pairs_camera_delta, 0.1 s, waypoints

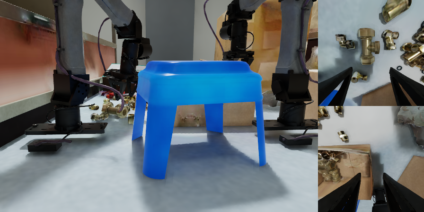R 307 -124 865, 1 98 20, 100 -2 6, 46. L -128 -41 821, -16 94 31, 47 -20 86, 76. Camera 215, 0 -98 -21

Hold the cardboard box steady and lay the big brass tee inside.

R: position x=-1 y=+3 z=-2 rotation rx=-0.2 ry=+0.3 rz=+0.4 grip=-1 | L: position x=-4 y=+6 z=-3 rotation rx=-1.2 ry=-2.3 rz=+0.1 grip=-1
